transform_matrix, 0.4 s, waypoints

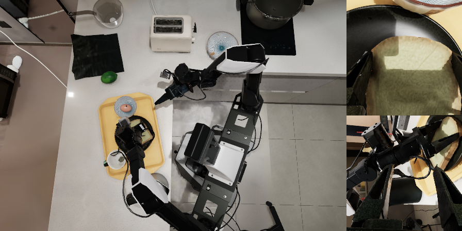R 377 -115 189, 55 77 -33, -6 -35 -93, 44. L 476 17 31, 43 -44 -79, -57 -81 13, 84. Camera 237 52 1011, 7 -16 -98, -92 -40 0
right matrix: 0.835 -0.061 0.547 0.377 -0.531 -0.351 0.772 -0.115 0.144 -0.934 -0.326 0.189; gripper: 0.044
left matrix: 0.695 -0.574 0.433 0.476 -0.394 -0.808 -0.439 0.017 0.602 0.135 -0.787 0.031; gripper: 0.084

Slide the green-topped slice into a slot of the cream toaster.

right matrix: 0.839 -0.062 0.541 0.377 -0.526 -0.350 0.775 -0.115 0.141 -0.935 -0.326 0.189
left matrix: 0.701 -0.571 0.427 0.469 -0.393 -0.809 -0.437 0.014 0.595 0.139 -0.792 0.067; gripper: 0.080
